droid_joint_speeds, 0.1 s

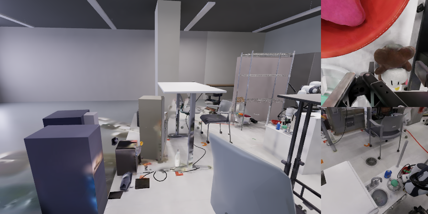R joints 0 83 -5 -95 21 176 -120, 485 -79 16, -4 -5 -100, -99 -15 4, 64. Camera 2762 2234 971, -4 -97 -24, -100 5 0

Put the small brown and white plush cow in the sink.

[0.01, 0.00, -0.01, 0.00, 0.01, 0.01, 0.01, 0.74]
